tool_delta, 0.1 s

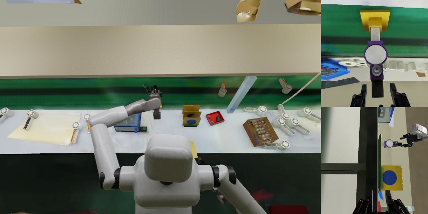R 264 1235 327, -53 0 85, 0 -100 0, 25. L -36 1036 741, -4 70 71, -100 2 -8, 46. Camera 1234, 0 85 52, 100 0 0

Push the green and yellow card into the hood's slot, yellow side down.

R502501508500500500501 L500500500500500500501
